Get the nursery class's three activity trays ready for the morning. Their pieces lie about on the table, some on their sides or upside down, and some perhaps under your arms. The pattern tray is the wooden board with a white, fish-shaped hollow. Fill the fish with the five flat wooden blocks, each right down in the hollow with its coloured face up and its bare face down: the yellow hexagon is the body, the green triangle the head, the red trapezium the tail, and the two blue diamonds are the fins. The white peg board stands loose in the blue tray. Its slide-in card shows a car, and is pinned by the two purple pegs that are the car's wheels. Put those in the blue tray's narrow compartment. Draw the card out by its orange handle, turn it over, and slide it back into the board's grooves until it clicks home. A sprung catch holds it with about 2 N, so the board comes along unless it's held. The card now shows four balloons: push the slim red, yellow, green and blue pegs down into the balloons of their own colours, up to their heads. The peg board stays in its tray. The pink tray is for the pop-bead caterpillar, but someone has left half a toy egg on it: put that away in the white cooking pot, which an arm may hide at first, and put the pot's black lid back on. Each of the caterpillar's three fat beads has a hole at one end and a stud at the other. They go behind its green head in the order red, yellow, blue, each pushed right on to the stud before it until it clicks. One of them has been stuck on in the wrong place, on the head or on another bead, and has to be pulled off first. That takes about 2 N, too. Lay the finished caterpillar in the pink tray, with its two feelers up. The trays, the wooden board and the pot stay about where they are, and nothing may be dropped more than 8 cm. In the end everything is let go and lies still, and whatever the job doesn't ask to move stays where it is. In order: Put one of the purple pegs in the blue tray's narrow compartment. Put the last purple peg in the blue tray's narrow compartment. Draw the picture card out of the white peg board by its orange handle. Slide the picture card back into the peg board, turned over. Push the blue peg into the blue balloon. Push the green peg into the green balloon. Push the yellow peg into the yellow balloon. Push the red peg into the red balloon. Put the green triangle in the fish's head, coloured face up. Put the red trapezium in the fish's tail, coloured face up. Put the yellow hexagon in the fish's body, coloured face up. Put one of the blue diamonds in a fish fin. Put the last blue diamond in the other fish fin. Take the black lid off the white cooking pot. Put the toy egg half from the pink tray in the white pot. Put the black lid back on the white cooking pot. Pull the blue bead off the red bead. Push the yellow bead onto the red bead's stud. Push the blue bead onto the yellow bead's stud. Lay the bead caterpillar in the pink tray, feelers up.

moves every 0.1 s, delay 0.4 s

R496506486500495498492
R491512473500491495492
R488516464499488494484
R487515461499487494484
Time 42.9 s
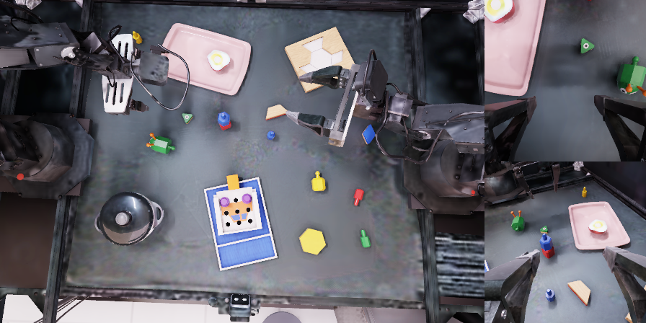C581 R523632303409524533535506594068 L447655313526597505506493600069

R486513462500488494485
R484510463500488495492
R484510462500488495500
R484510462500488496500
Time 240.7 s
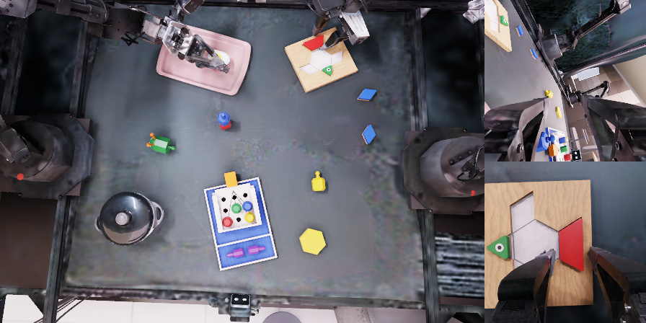C581 R546671353454586480461500592034 L491643322589500455515594530037

R503484500
R507467501
R505465489501497500535
R500471477502494500535
R498479466501493500523
R497486470501494500505
R498488468501493500500
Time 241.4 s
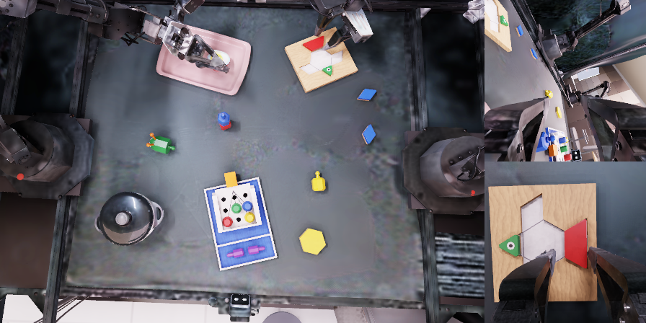C581 R547667351455586478459502591040 L491643322589500455515594530037

R499490465501492500500
R498489461501491500500
R498492470500493500500
R499494470500492500500
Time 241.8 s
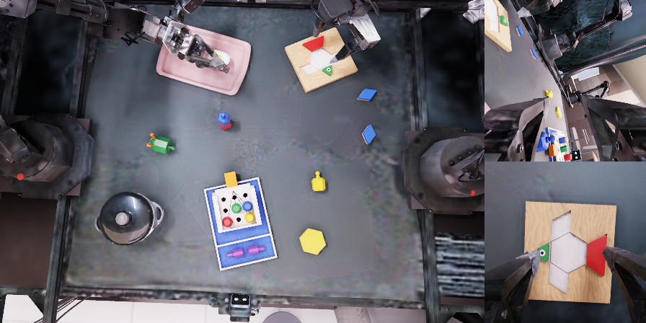C581 R547660341456586475453501588068 L491643322589500455515594530037

R499495465500490500500
R498495460500488500500
R499497469500491500500
R499497469500491500500
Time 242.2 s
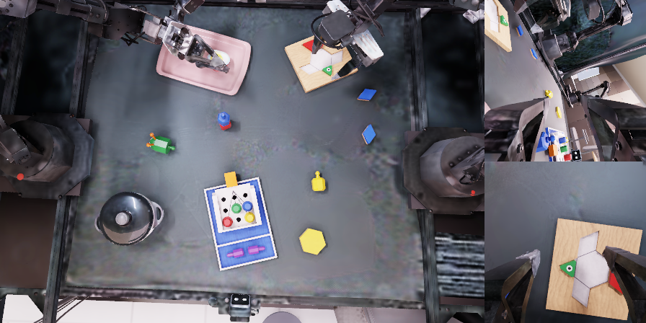C581 R546658329459587471445501583068 L491643322589500455515594530037

R499497465500489500500
R498496460501487500500
R499497468500490500500
R499498469500489500500
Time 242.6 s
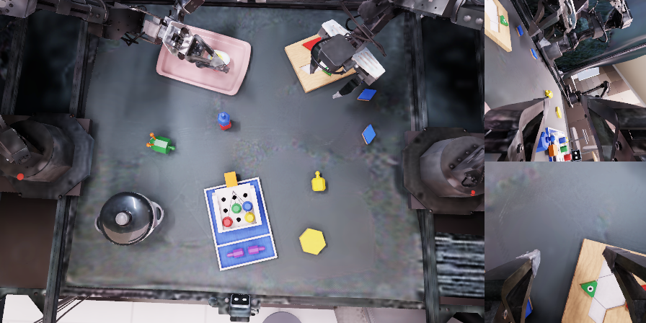C581 R545657317463586466435502576068 L491643322589500455515594530037

R500499466500488500500
R499497459500485500500
R499498470501489500500
R500499471501489500500
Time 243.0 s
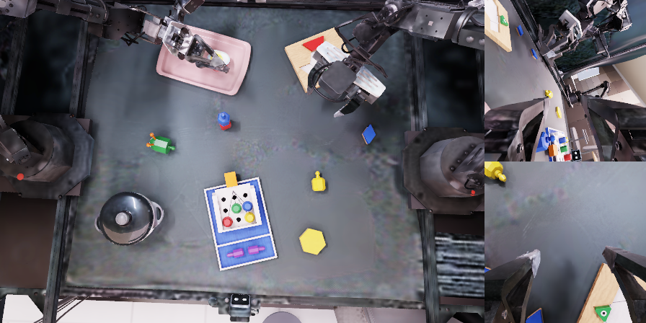C581 R544656305467586462426502567068 L491643322589500455515594530037

R500498467501487500500
R499498462500485500500
R499498460500483501500
R499498460501482501500
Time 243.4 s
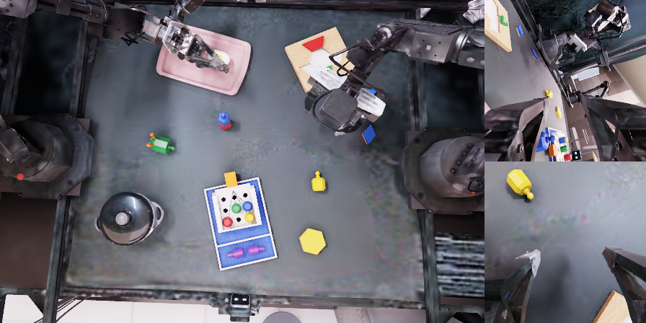C581 R543655293473586458417501555068 L491643322589500455515594530037

R499498464501484500500
R499498463501484501500
R498498462500483501500
R497497467500485502500
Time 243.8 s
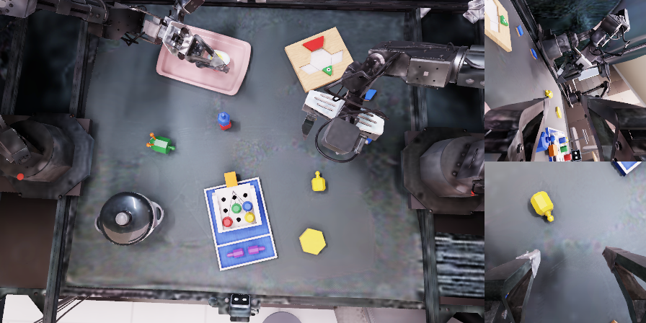C581 R542654280480587454408500539068 L491643322589500455515594530037

R495497466500485502500
R494499464501484501500
R494499466500485501500
R495502464500484500500
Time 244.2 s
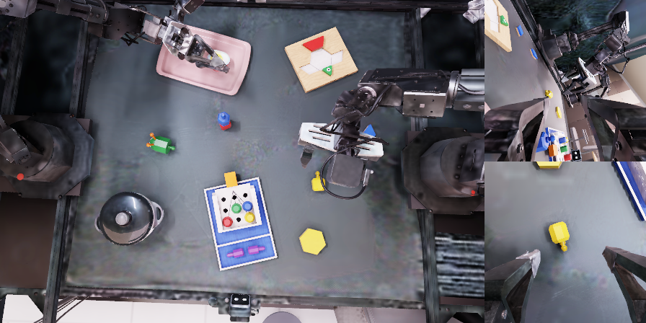C581 R542654266489587451402499520068 L491643322589500455515594530037

R494504463500484500500
R494505463500484500500
R495507465500485500500
R495507469500487499500
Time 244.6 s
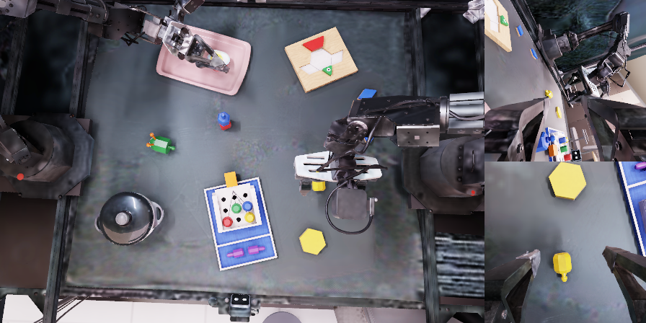C581 R541654254498587450400498501068 L491643322589500455515594530037

R494506473500489500500
R495506477500491500500
R495505482500493500500
R495503487500495500500
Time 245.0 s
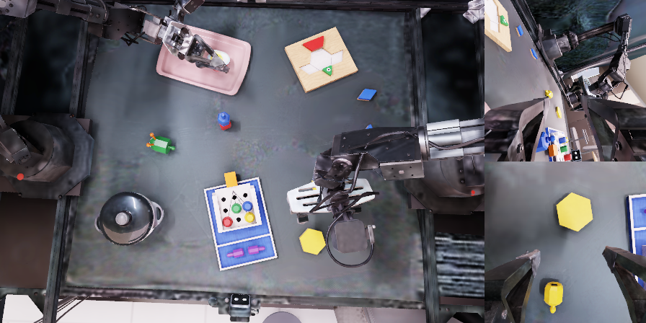C581 R541656241508586450401499483068 L491643322589500455515594530037

R496503493
R497504496
R496505497
R498506497
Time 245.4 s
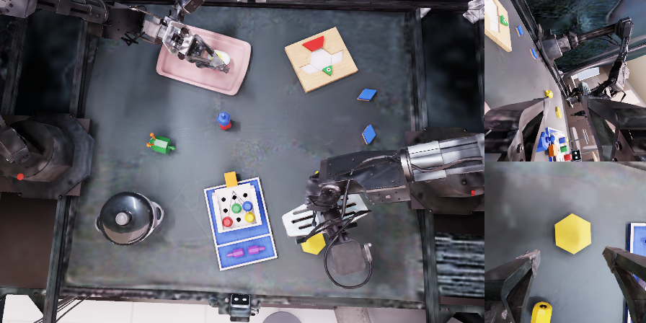C581 R540659233514586451404500473068 L491643322589500455515594530037

R498506497
R500507497
R500508498
R502509498
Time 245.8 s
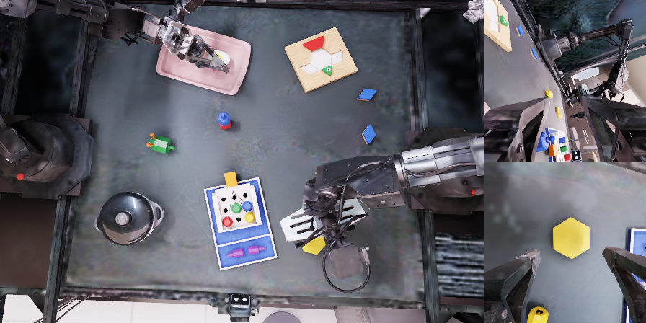C581 R540660232514586452404500472068 L491643322589500455515594530037

R502507498
R502504499
R502502499
R502503500
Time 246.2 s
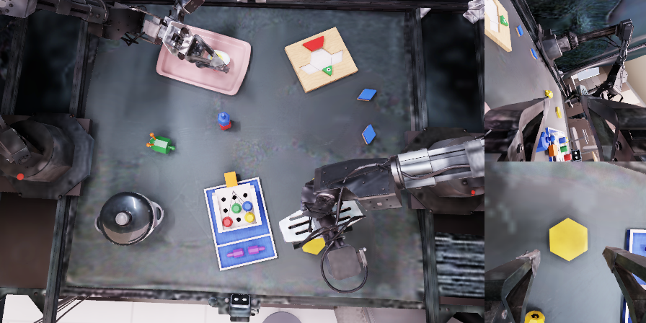C581 R539662231514586452404499472068 L491643322589500455515594530037

R502502500
R502502499
R501502500
hold
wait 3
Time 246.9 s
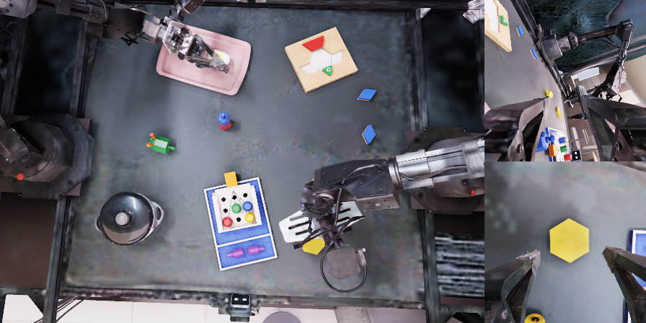C581 R539663231514586452404500471068 L491643322589500455515594530037

R501508498
R501517496
R502518495
R501514496
R501512497
R501511498
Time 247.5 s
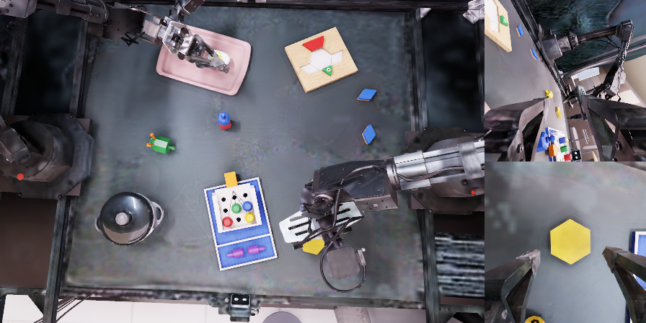C581 R540665231514586452404500471068 L491643322589500455515594530037

R500509498
R501508498
R501505499
R501502500
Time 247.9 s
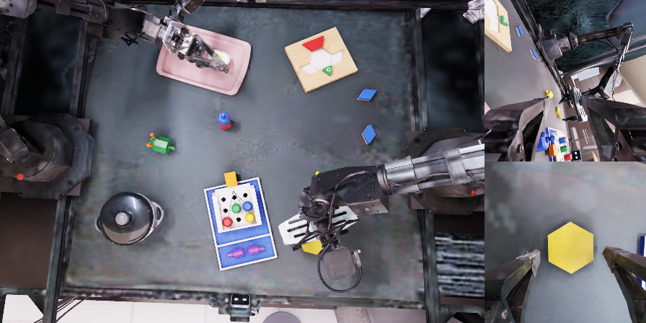C581 R540670229514586452404500471068 L491643322589500455515594530037

hold
hold
hold
hold
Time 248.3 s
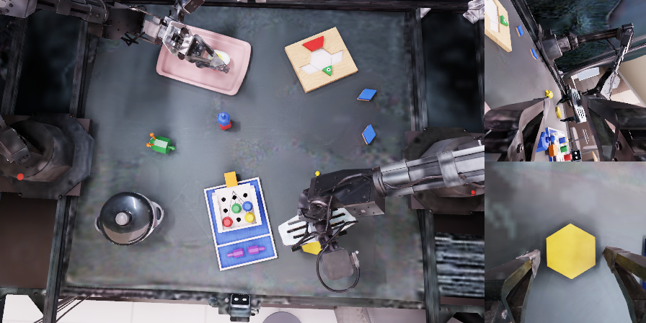C581 R540672229514586451404500471068 L491643322589500455515594530037

R501501500500500500492
R500501500500501500492
R500500500500501500484
R500499500500500500484
R499500501500500500484
R499499500500500500484
R501500500500500500492
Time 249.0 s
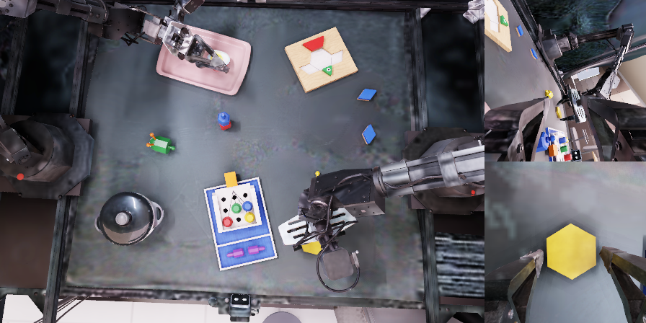C581 R540672229514586451404500472059 L491643322589500455515594530037

R500500500500500500492
R498485507501501500492
R499470514501502500490
R498468527500504502490
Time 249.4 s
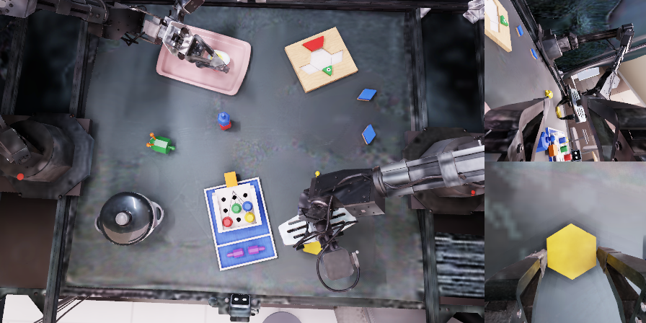C581 R540673229514586451404500472052 L491643322589500455515594530037

R496474537500505503490
R497482543500507502490
R500490529500504501490
R501492529500504501490
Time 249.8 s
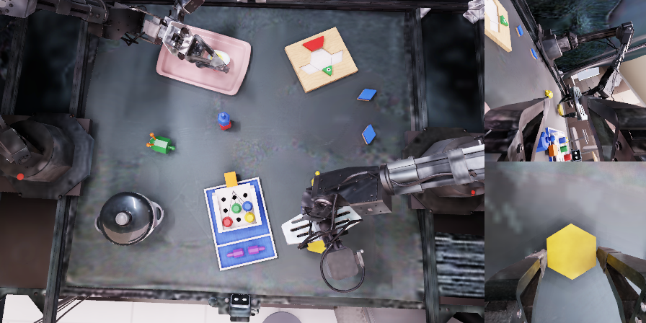C581 R542668231516586452404502471052 L491643322589500455515594530037

R503492533500504500490
R502491542500507500490
R502491545500508500490
R502492545500507500490
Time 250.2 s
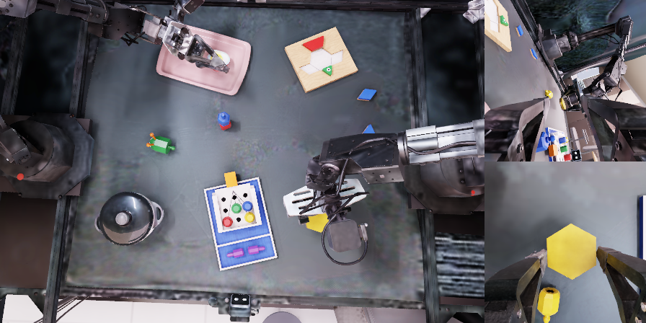C581 R541662243511587451403500478052 L491643322589500455515594530037

R502493544499507499490
R502495529500505499490
R499494531500505500490
R499494535500504501490
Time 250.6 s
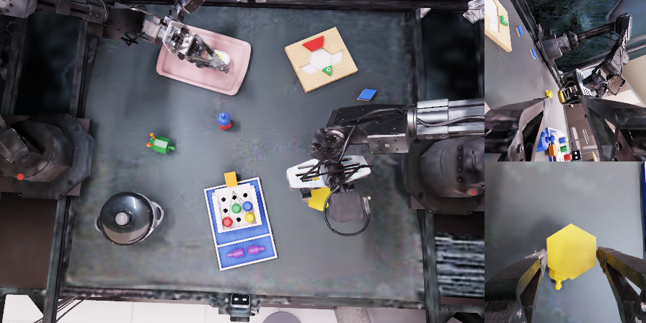C581 R542660256508587451401500484052 L491643322589500455515594530037

R499493544500506501490
R499494547500507501490
R499494546500506500490
R500494545500506500490
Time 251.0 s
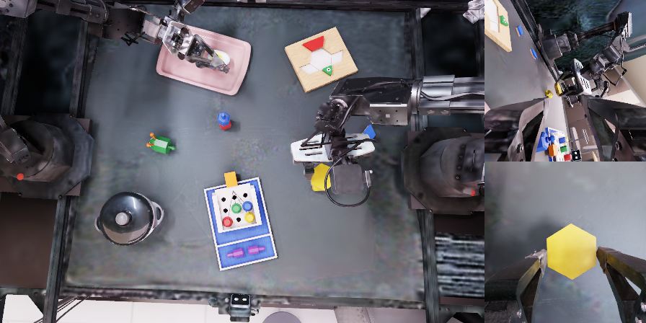C581 R544659266507586449401503490052 L491643322589500455515594530037

R499494546500506501490
R500495546500505501490
R500495547500505501490
R501494547501504501490
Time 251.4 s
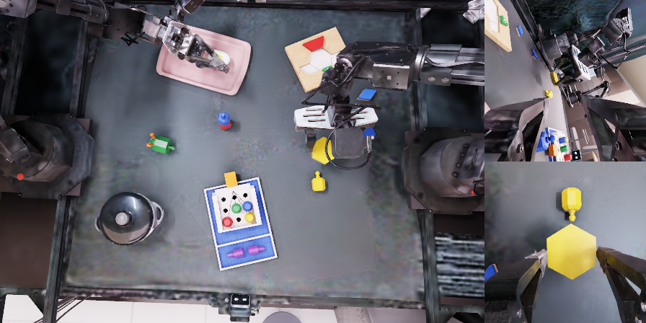C581 R545657281504586449400503497052 L491643322589500455515594530037

R501494547501503501490
R500493547501503501490
R501495547501503502490
R502495547501503502490
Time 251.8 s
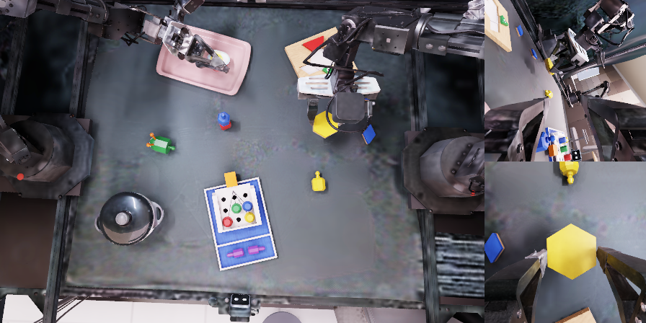C581 R546656296501586448400502503052 L491643322589500455515594530037

R502496547501502502490
R502499547501502501490
R503501547
R503502547502502501490
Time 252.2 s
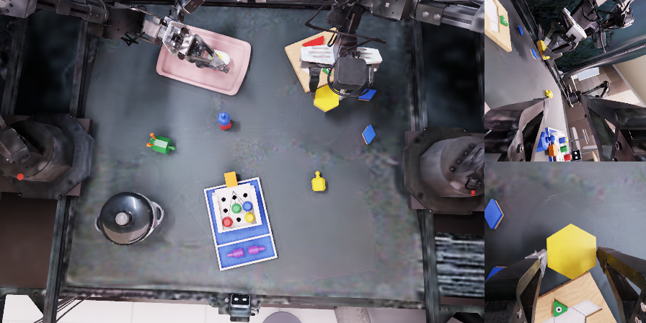C581 R546655311498586449400501506052 L491643322589500455515594530037

R503505546502502501490
R503506544502503501490
R503505539
R503504533
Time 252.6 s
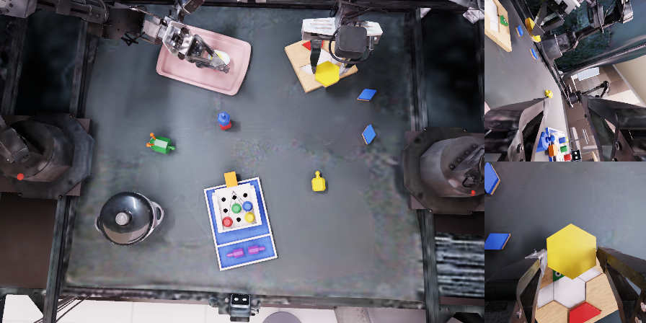C581 R547655325497586449400501508052 L491643322589500455515594530037

R502501522
R501502512
R500504506
R501505506
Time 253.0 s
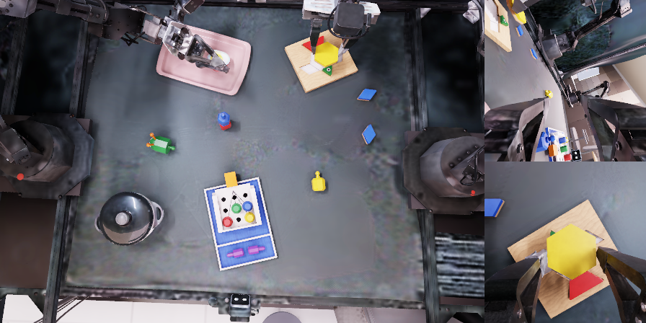C581 R548659338496586449400501510052 L491643322589500455515594530037

R501507506
R502507503
R503508502
R503506502
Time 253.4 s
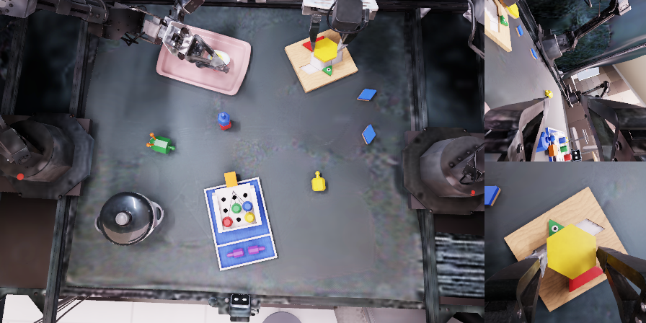C581 R548661341495586450401500510052 L491643322589500455515594530037

R503506502
R502506502
R502505502
R502503502
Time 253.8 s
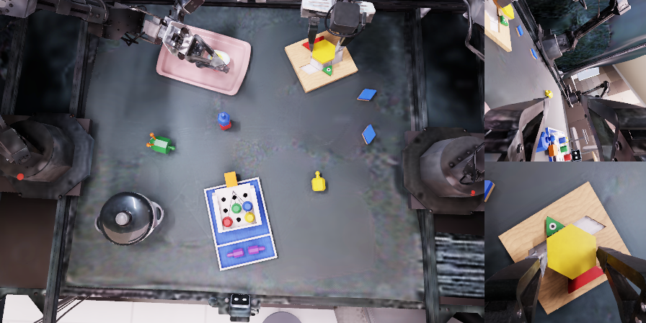C581 R548663342495587450401500510052 L491643322589500455515594530037

R502501502
R503500501
R502500501
R502499502
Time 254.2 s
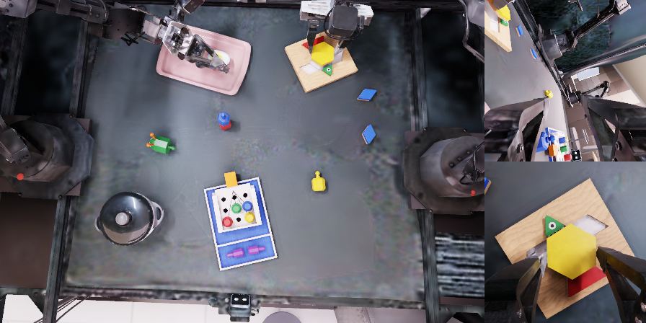C581 R548666342495587450401500510052 L491643322589500455515594530037

R502498502
R502498502
R501498502
R501498501
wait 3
R501502499
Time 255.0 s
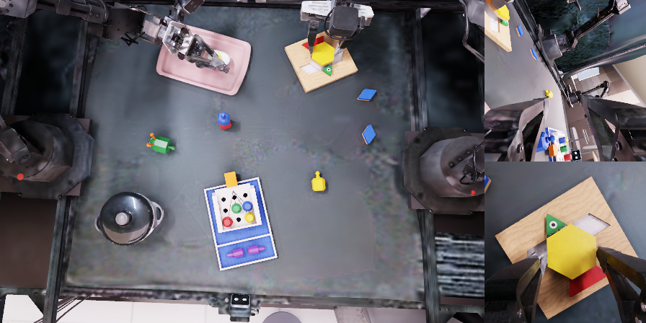C581 R549666342495587450401500510052 L491643322589500455515594530037

R502504499
R501506499
R500506500
R500506500
R500507500
R500509500
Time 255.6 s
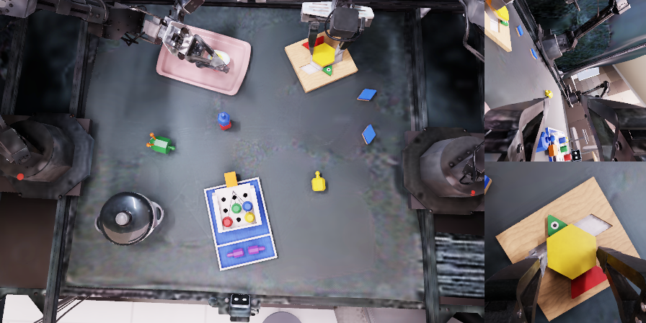C581 R549667341495587450401500510052 L491643322589500455515594530037

R499511501
R499510500
R500507500
R500505500
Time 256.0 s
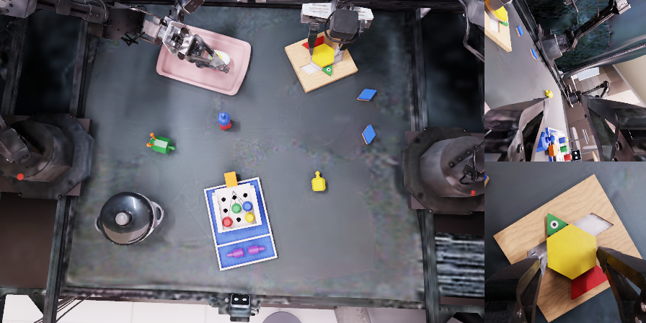C581 R549668342494587451401499510052 L491643322589500455515594530037

R499505499
R499504500
R499505500
R499503500
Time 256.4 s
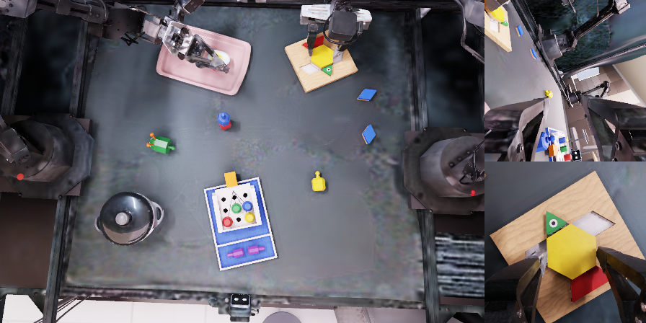C581 R549669342494587451401499510052 L491643322589500455515594530037

hold
hold
hold
hold
R499499500500500500514
